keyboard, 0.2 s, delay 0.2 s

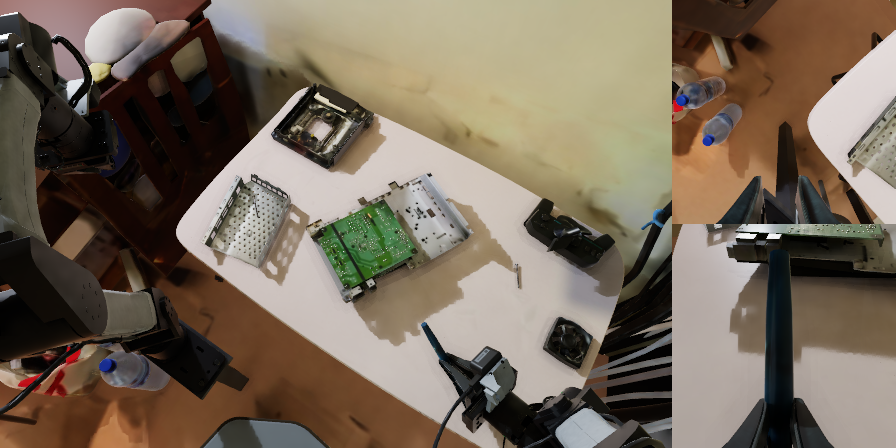R 182 747 105, -62 36 69, 75 2 67, 13. L -356 578 375, -5 98 18, 97 0 25, 18. Camera 789, 0 90 43, 100 0 0

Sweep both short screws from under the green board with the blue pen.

R> x13
